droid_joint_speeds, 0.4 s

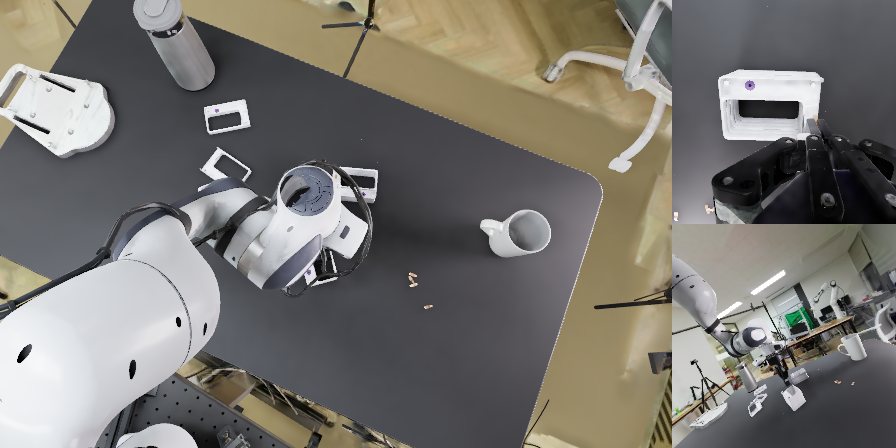R joints 3 20 -9 -133 8 152 33, 521 -58 74, 0 0 -100, 72 69 0, 5. Camera 400 -163 964, 18 9 -98, 47 -88 0

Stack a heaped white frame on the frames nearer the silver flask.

[0.00, 0.00, 0.00, 0.00, 0.00, 0.00, 0.00, 0.78]
